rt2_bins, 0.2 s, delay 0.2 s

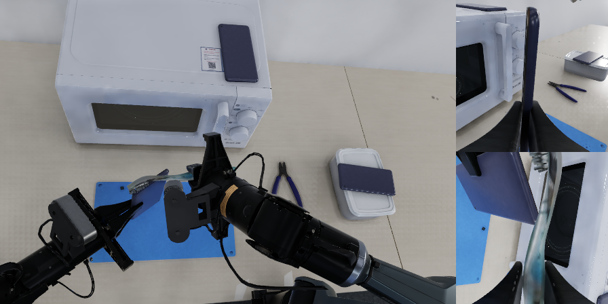R 213 -90 311, 58 30 -76, 76 13 63, 16. L 191 10 216, 60 -79 -13, -80 -60 -2, 6. Camera -5 -10 867, 41 -22 -88, -8 -98 21

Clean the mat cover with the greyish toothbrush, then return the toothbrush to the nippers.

0 128 130 118 128 127 128 255 128 128 128 128 128 128 255
